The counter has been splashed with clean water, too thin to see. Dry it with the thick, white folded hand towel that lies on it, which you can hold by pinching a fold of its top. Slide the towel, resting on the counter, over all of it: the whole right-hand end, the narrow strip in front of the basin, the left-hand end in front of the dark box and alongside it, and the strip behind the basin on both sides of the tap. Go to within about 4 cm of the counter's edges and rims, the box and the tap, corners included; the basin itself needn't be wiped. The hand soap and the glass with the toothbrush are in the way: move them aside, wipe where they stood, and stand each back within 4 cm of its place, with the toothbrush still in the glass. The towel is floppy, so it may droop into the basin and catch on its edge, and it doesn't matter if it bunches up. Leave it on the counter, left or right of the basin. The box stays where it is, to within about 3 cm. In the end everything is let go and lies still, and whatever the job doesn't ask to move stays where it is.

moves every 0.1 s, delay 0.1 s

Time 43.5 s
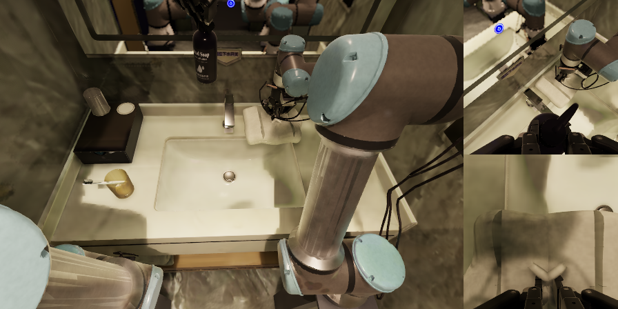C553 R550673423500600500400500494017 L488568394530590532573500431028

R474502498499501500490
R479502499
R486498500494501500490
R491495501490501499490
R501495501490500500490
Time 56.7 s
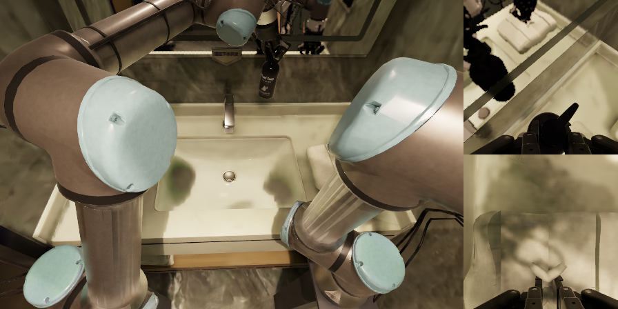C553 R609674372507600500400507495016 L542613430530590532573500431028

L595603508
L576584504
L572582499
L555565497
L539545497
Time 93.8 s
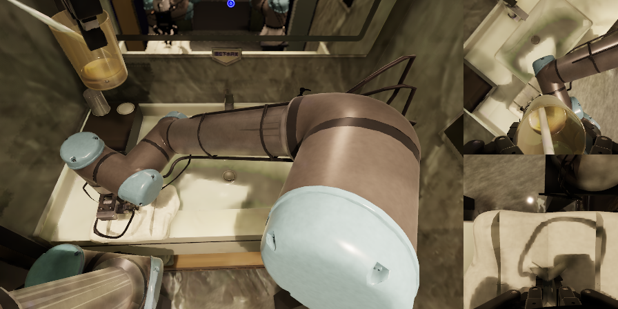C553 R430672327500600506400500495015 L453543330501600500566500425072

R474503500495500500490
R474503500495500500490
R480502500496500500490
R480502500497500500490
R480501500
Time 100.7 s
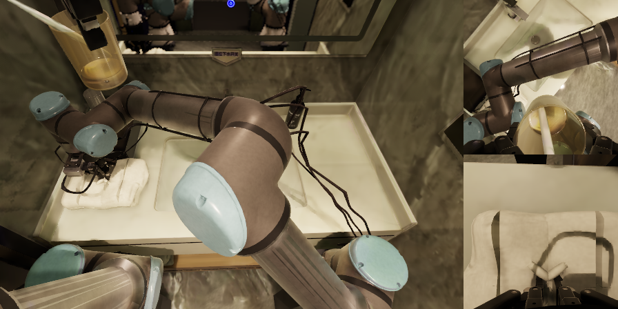C553 R401673354500600500400500495015 L453543330501600500566500425072

R524498502
R524498501500494500490
R523499501500489500490
R518499500500481500490
R513499499500476500490
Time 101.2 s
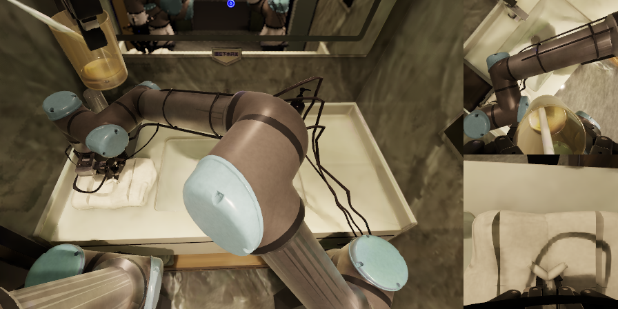C553 R408673354500600500400500491015 L453543330501600500566500425072

R509499497500472500490
R506499496500470500490
R507499494500469500490
R508499493500468500490
R511499493500468500490
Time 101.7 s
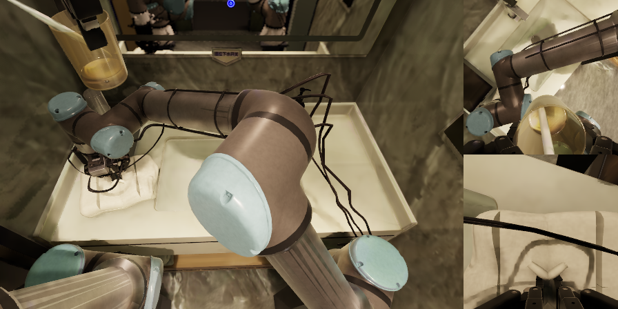C553 R411673353500600500407500463015 L453543330501600500566500425072

R514499494500468500490
R518499496500468500490
R521499498500468500490
R523499501501469500490
R524499504501470500490
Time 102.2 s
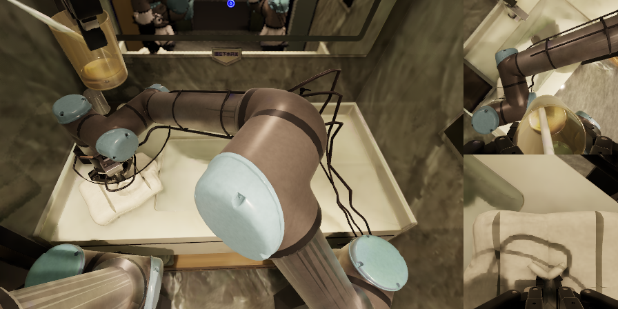C553 R415673351501600499424500435015 L453543330501600500566500425072

R521499504501476500490
R521499507500478500490
R521499509500479500490
R520499510500480500490
R520499512500480500490
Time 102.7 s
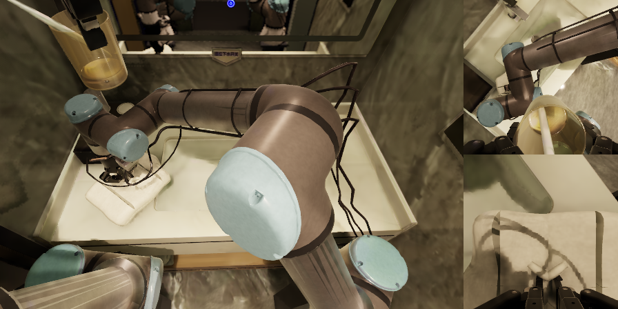C553 R421673352501600500444500417015 L453543330501600500566500425072

R520499514500480500490
R520499516500480500490
R516499514500484500490
R515499515500484500490
R514499516500484501490
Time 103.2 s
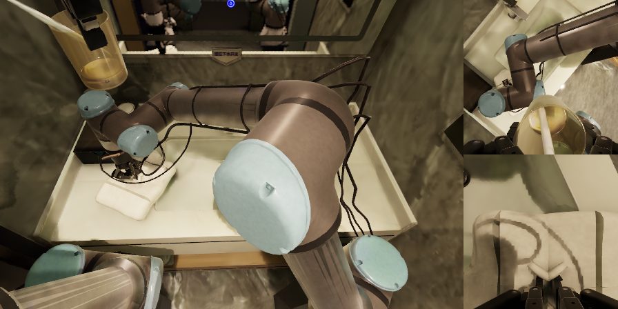C553 R426673356501600500462500408015 L453543330501600500566500425072

R514499517500484501490
R513499517500485501490
R512499517500486500490
R511499516500487500490
R510499516500488500490
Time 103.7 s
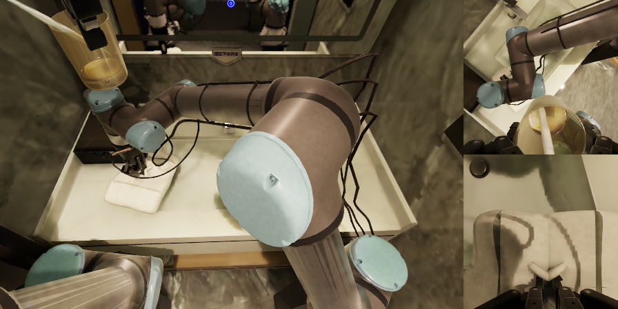C553 R430673360500600500477500403015 L453543330501600500566500425072

R509499515500489500490
R508499514500490500490
R507499512500491500490
R506499510501492500490
R505499510501493500490
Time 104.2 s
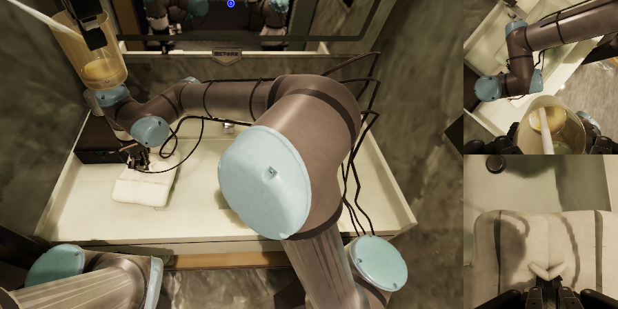C553 R432673364500600500488500401015 L453543330501600500566500425072

R504499509501494500490
R504499510501494500490
R504499509500495500490
R503499509500495500490
R503500508500495500490
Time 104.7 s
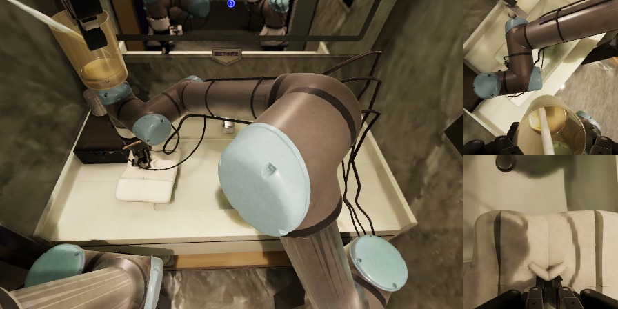C553 R433673367500600500495500400015 L453543330501600500566500425072

R503500507500496500490
R502500506500496500490
R502500506500497500490
R502500506500497500490
R502500505
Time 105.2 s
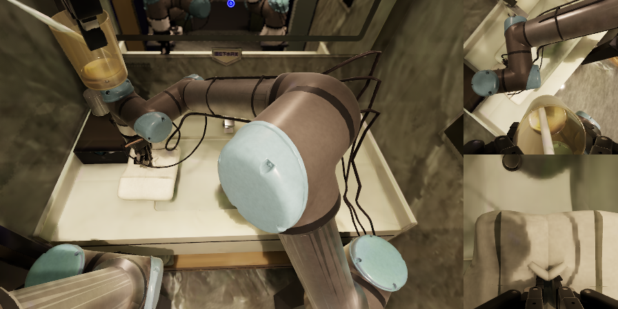C553 R434673368500600500499500400015 L453543330501600500566500425072

R502500505500497500490
R502500505
R502500505500497500490
R502500505
R502500505500497500490
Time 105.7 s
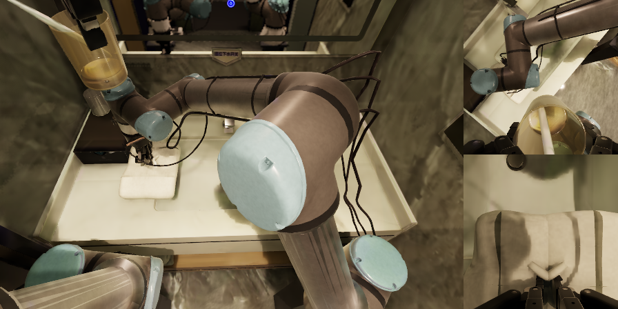C553 R434673370500600500502500400015 L453543330501600500566500425072

R502500505
R502500505500497500490
R502500504
R501500503
R501500502
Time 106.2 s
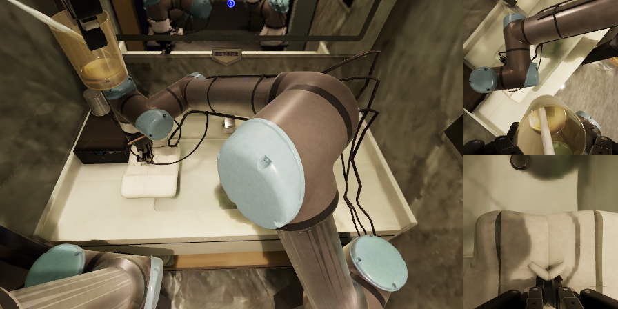C553 R435673371500600500505500400015 L453543330501600500566500425072

hold
hold
hold
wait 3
R499496500501500495490
R498493500501500490490
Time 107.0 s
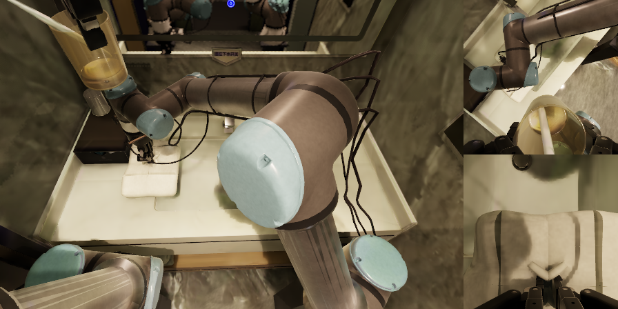C553 R435673371500600500506500400015 L453543330501600500566500425072

R498493506501500490490
R497495511500500492490
R498497517500500495490
R498498520
R498499523
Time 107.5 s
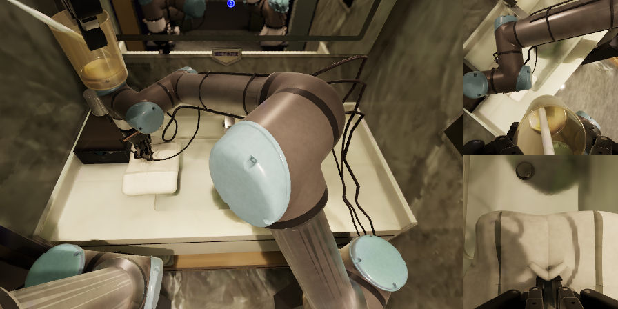C553 R434672374508600500505500400015 L453543330501600500566500425072

R499500524
R499500522
R499500522
R499500523
R499500524
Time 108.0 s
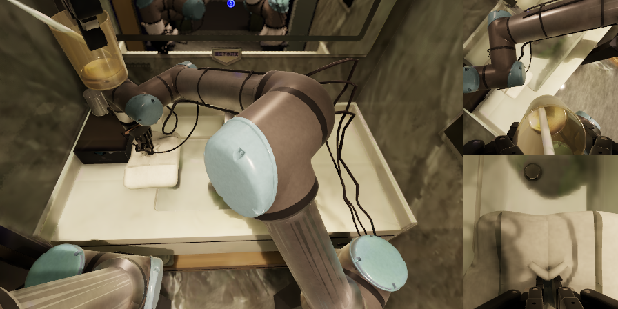C553 R434671380509600500505500400015 L453543330501600500566500425072

R499500524
R499500525
R499500525
R499500522
R499500522
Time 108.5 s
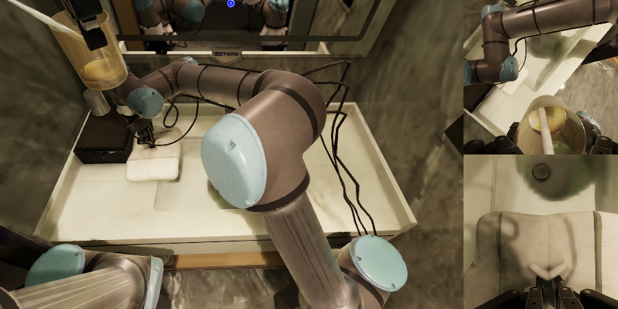C553 R434671387509600500505500400015 L453543330501600500566500425072

R499500522
R499500523
R499500524
R499500525
R499500525
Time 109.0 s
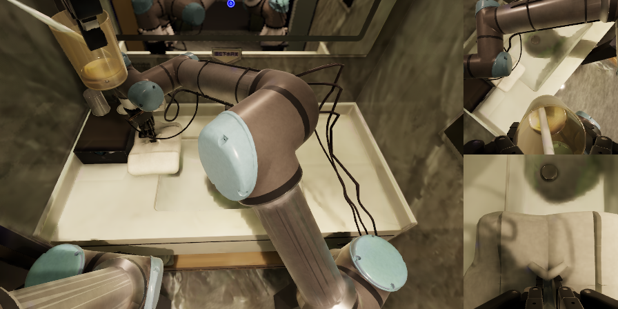C553 R434671394509600500505500400015 L453543330501600500566500425072

R499500522
R499500522
R499500523
R499500524
R499500524
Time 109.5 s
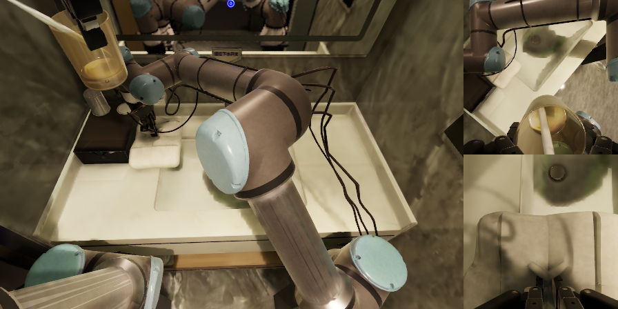C553 R434671401509600500505500400015 L453543330501600500566500425072

R499500525
R498500525
R499501522
R500504516500500505490
R501507510500500510490
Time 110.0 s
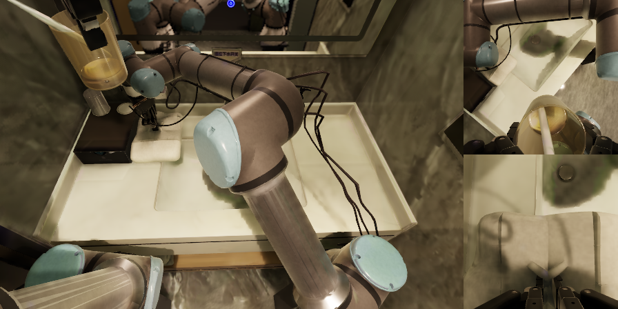C553 R433671408509600500505500400015 L453543330501600500566500425072

R507506505500508510490
R513504500500516508490
R518501499501524505490
R522500498500528503490
R518499498500524501490
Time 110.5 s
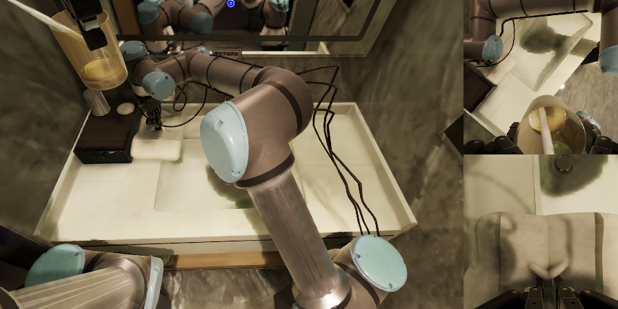C553 R436673410501600500495500400015 L453543330501600500566500425072

R518499497500525501490
R518499496500527500490
R519499496500529500490
R519499495500532500490
R518498496500533500490
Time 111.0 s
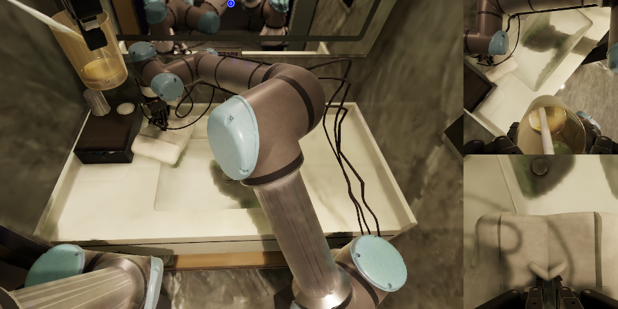C553 R442673409500600500467500406015 L453543330501600500566500425072

R516498497500534500490
R514499499501534500490
R512499500501534500490
R509500503501534500490
R507500505500534500490
